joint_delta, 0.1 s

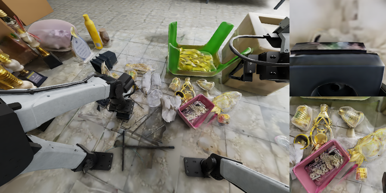R joints -13 77 99 -83 -7 -11, 281 -315 305, 49 0 -87, -1 -100 -1, 98. L joints -27 95 59 -54 0 -22, 242 143 38, -1 0 -100, -10 -100 0, 74. Camera 53 4 541, 50 5 -87, 5 -100 -2

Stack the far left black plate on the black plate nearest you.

R500500500500500500501 L507500485517501507494
